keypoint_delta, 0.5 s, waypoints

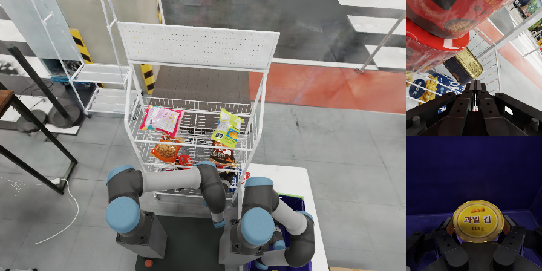R 577 1704 444, 13 54 83, 99 0 -16, 71. L 252 1463 692, 41 44 80, 73 -68 0, 1. Camera 1943, 2 82 57, 100 -3 0

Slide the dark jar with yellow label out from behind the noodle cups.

R498460489486499502513499498 L550518582434503524442497517
